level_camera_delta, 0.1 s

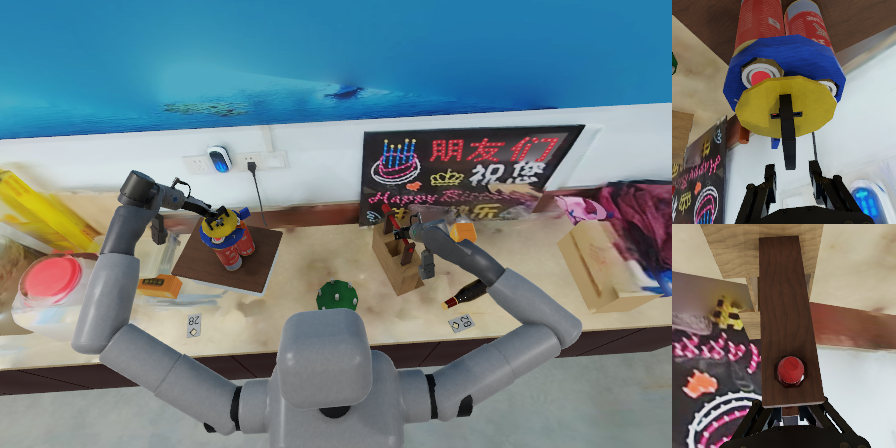R 191 950 596, -22 80 56, -93 0 -37, 13. L -396 845 613, 33 86 39, -77 1 64, 33. Camera 1249, -2 83 55, 100 2 0

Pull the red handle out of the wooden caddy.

R476497515502517500487 L500500500500500500501
